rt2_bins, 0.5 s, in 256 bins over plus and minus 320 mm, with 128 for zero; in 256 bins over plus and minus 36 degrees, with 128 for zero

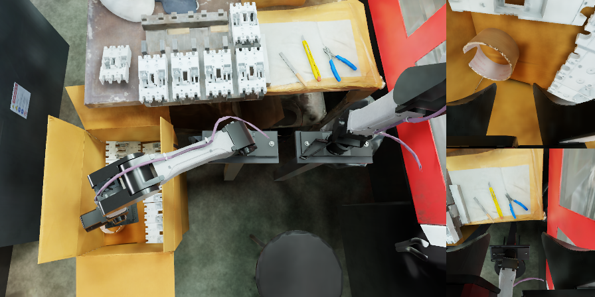R 274 -187 306, 46 0 -89, 0 -100 0, 87. L -228 554 -251, -4 23 -97, 17 -96 -24, 60. Camera -187 218 795, 22 -3 -98, -1 -100 3

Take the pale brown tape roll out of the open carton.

0 128 128 128 128 128 128 0 126 129 121 128 127 129 66
